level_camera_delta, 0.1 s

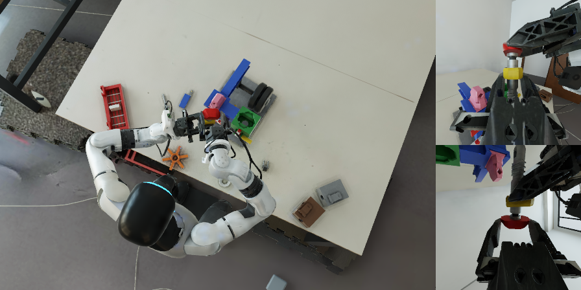R -17 1082 345, -15 33 93, -97 -22 -7, 54. L -25 1131 343, 93 -35 15, 12 -11 -99, 29. Camera 1398, 0 97 23, 100 0 0

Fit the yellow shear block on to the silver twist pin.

R500509500498500500460 L501498500500500501471
